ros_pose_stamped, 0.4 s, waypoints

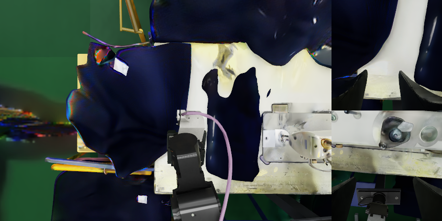R 274 -272 297, 44 2 -90, 0 -100 -2, 87. L 385 271 174, 46 -3 -89, -9 -100 -2, 46. Camera 485 308 803, 0 1 -100, -9 -100 -1
right_pose: {position: {x: 0.2745, y: -0.2724, z: 0.2972}, orientation: {x: -0.974, y: 0.001, z: -0.225, w: 0.010}}
right_gripper: {position: 0.0870}
left_pose: {position: {x: 0.3853, y: 0.2711, z: 0.1738}, orientation: {x: 0.970, y: -0.047, z: 0.238, w: 0.002}}
left_gripper: {position: 0.0460}

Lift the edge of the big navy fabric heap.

left_pose: {position: {x: 0.4500, y: 0.2583, z: 0.0647}, orientation: {x: 0.969, y: -0.095, z: 0.225, w: 0.023}}
left_gripper: {position: 0.0456}
